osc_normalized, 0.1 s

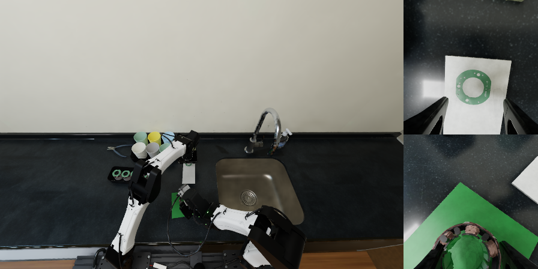R 230 21 49, 48 49 -73, 72 -69 1, 46. L 462 8 40, 23 -3 -97, 0 -100 3, 54. Camera -42 -38 849, 66 -3 -75, -2 -100 2

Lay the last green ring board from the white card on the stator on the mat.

[0.000, 0.000, 0.000, 0.000, 0.000, 0.000, 0.49, 0.000, 0.000, 0.000, 0.004, -0.002, 0.001, -0.12]
